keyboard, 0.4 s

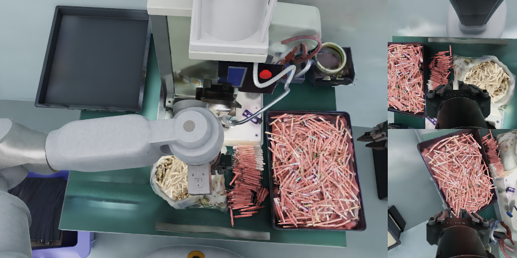R 419 893 290, -31 93 18, -83 -36 43, 26. L 57 892 213, 21 98 1, -98 21 -2, 13. Camera 1009, 0 94 34, 100 0 0

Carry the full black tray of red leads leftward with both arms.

R> d8 f6 w9 i1 q10 l6 x6 L> d54 f7 s4 e1 j2 x1
